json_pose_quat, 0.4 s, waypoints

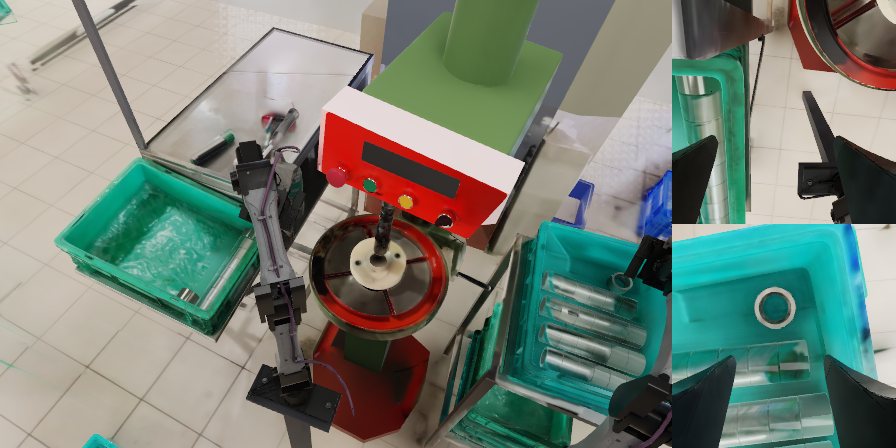R 453 -397 294, 74 -14 -66, -18 -98 1, 66. L 272 473 301, 46 0 -89, 0 -100 0, 87. Camera -317 110 1129, 60 20 -77, 34 -94 2
{"right": {"position": [0.453, -0.397, 0.294], "rotation": [0.042, 0.907, -0.081, 0.411], "gripper": 0.066}, "left": {"position": [0.272, 0.473, 0.301], "rotation": [0.001, 0.972, -0.001, 0.235], "gripper": 0.087}}

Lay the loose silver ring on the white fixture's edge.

{"right": {"position": [0.473, -0.399, 0.306], "rotation": [0.045, 0.891, -0.093, 0.441]}}
